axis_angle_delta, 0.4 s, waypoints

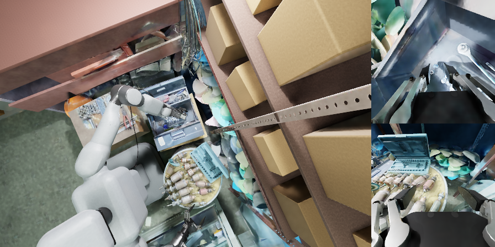R 300 -323 133, 79 22 -58, 25 -97 -3, 100. L 514 304 -137, 47 -16 -87, -73 -62 -28, 32. Camera 427 138 1230, 3 7 -100, 90 -44 0

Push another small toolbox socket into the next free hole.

left position: 0.2 0.3 -1.5; rotation: -0.64 -0.09 0.76 0.3; gripper: 3.1
